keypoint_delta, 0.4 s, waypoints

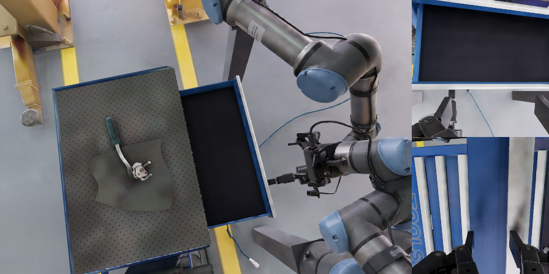R 262 1162 88, -96 20 -21, -19 -98 -4, 42. L 257 820 129, -43 90 11, -21 -22 95, 88. Camera 995, 0 97 23, 100 0 0

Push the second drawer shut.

R475500493501504501499495501 L500500500499499505501501496
